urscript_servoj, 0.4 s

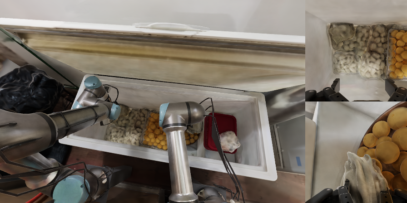R joints 102 1 80 -138 -138 35, 471 -259 197, -21 -80 -56, 2 57 -82, 47. L joints 79 -68 128 -142 -91 -189, 433 346 571, -14 0 -99, -2 -100 0, 87. Camera 182 -47 1456, 36 12 -92, 15 -99 -7
servoj([1.7800, 0.0204, 1.3988, -2.4034, -2.4085, 0.6087]) # right
rq_move(119) # right
servoj([1.3872, -1.1813, 2.2361, -2.4855, -1.5932, -3.2964]) # left
rq_move(0) # left

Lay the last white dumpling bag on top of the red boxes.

servoj([1.7979, -0.0367, 1.4401, -2.3740, -2.3979, 0.6294]) # right
rq_move(232) # right
rq_move(1) # left
